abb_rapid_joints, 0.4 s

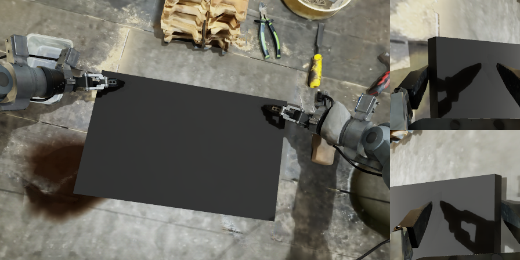R joints -25 66 -30 23 69 -28 -40, 554 -187 36, 33 63 -70, 13 -76 -63, 80. L joints 36 -54 20 -36 -72 29 35, 520 277 39, 42 -58 -70, -1 -77 63, 82. Camera 292 64 699, 22 -6 -97, 20 -97 10
T_ROB_R: MoveAbsJ [-25.4,66.5,-30.2,23.2,69.3,-28.4,-40.3], vmax, fine, tool0;
T_ROB_R: g_MoveTo 80.0;
T_ROB_L: MoveAbsJ [35.6,-54.1,19.5,-36.5,-71.8,29.3,35.1], vmax, fine, tool0;
T_ROB_L: g_MoveTo 81.6;

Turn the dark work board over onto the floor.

T_ROB_R: MoveAbsJ [-27.2,60.8,-28.1,34.1,71.7,-31.2,-32.9], vmax, fine, tool0;
T_ROB_R: g_MoveTo 79.2;
T_ROB_L: MoveAbsJ [36.4,-48.5,21.7,-45.7,-77.9,30.4,27.3], vmax, fine, tool0;
T_ROB_L: g_MoveTo 82.3;
